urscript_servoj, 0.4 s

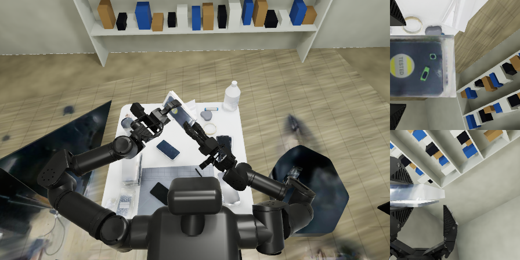R joints -30 -48 58 -120 107 20 13, 499 18 335, 72 64 26, -67 56 50, 32. L joints 88 117 93 -130 160 -21 39, 559 74 360, 70 -52 -49, 18 -54 83, 108. Camera -138 -15 1227, 56 0 -83, -2 -100 -2
servoj([-0.5184, -0.8425, 1.0115, -2.0976, 1.8619, 0.3456, 0.2294]) # right
rq_move(180) # right
servoj([1.5288, 2.0423, 1.6301, -2.2612, 2.7923, -0.3670, 0.6805]) # left
rq_move(0) # left

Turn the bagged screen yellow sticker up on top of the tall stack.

rq_move(255) # right
servoj([1.5526, 2.0624, 1.6442, -2.2388, 2.7785, -0.3661, 0.6837]) # left
rq_move(1) # left
